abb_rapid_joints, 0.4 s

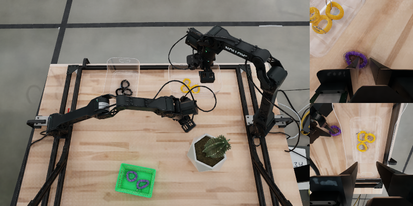R joints -43 110 97 -79 1 -44, 249 -211 155, -1 -2 -100, 100 0 -1, 44. L joints 6 152 127 -43 -13 -26, 90 -124 12, 26 -37 -89, -83 -56 -1, 24. Camera -298 -3 1024, 41 2 -91, 0 -100 -2
T_ROB_R: MoveAbsJ [-43.0,110.4,97.3,-78.7,1.3,-43.8], vmax, fine, tool0;
T_ROB_R: g_MoveTo 43.7;
T_ROB_L: MoveAbsJ [6.0,151.7,127.3,-42.5,-13.0,-26.3], vmax, fine, tool0;
T_ROB_L: g_MoveTo 24.2;

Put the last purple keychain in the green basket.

T_ROB_R: g_MoveTo 44.7;
T_ROB_L: MoveAbsJ [6.1,153.5,129.4,-42.8,-13.0,-26.1], vmax, fine, tool0;
T_ROB_L: g_MoveTo 25.0;
